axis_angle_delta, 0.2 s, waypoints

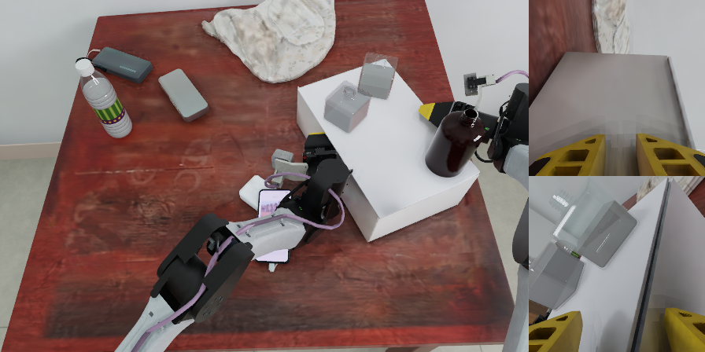R 591 -295 133, 50 86 -12, 53 -40 -75, 54. L 550 -63 90, 99 5 -13, 12 3 99, 20. Camera 4 -14 847, 51 7 -86, 3 -100 -6

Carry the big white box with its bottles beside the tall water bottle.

right position: -1.7 3.2 2.4; rotation: 0.29 0.41 0.87 5.7; gripper: 5.3
left position: -1.1 -2.6 2.5; rotation: -0.41 -0.24 -0.88 9.2; gripper: 2.8
